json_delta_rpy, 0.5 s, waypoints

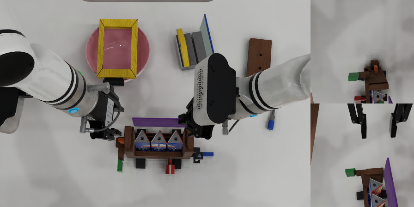R 341 -49 205, 1 50 -87, 100 -2 0, 2. L 328 76 253, -2 -28 -96, 100 -8 0, 36. Camera 165 5 950, 27 0 -96, 0 -100 0

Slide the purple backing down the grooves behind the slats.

{"right": {"position": {"x": 0.1, "y": 4.6, "z": -9.1}, "rotation": {"roll": 0.2, "pitch": 0.1, "yaw": 0.1}, "grip": 0.00}, "left": {"position": {"x": -0.7, "y": 0.0, "z": 0.6}, "rotation": {"roll": 0.6, "pitch": 0.1, "yaw": -0.2}}}
